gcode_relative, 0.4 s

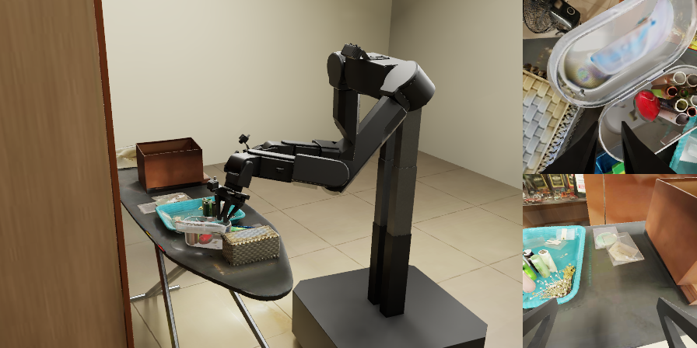R 449 -239 107, 93 -2 -36, -3 -100 -2, 99. L 597 155 102, 41 19 -89, 47 -88 2, 23. Camera 1033 1686 823, -32 -88 -34, -94 34 0

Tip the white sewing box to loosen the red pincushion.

T2 G91 G1 X-3.7 Y3.6 Z-9.1 A-0.1 B2.4 C0.6 S23.0
